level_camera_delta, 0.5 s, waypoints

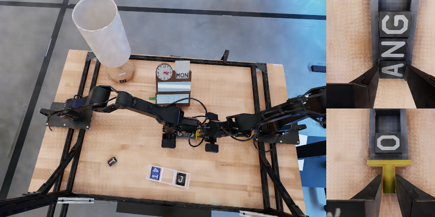R 189 889 184, -50 86 4, 8 0 100, 14. L 32 880 197, 1 100 0, -8 0 -100, 31. Camera 905, 0 94 34, 100 0 0

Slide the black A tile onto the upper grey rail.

R500500500500500500486 L505500500500500500469
